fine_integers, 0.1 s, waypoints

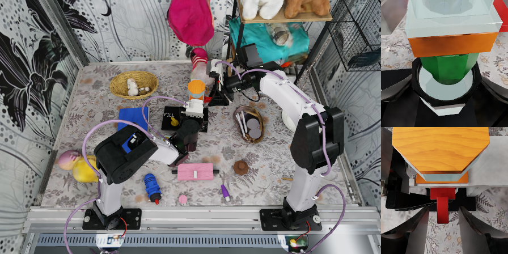R 391 -43 180, 7 85 -52, 100 -8 -1, 36. L 399 10 96, 98 -16 -6, -16 -99 -1, 56. Camera -117 6 852, 50 3 -86, 1 -100 -3
39088,-4342,18010,-16731,-15382,-9381,3553,39917,978,9623,22071,-1893,20752,5635

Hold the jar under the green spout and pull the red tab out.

39053,-4256,18105,-16779,-15240,-9434,3484,39942,978,10395,21890,-1724,20866,1532
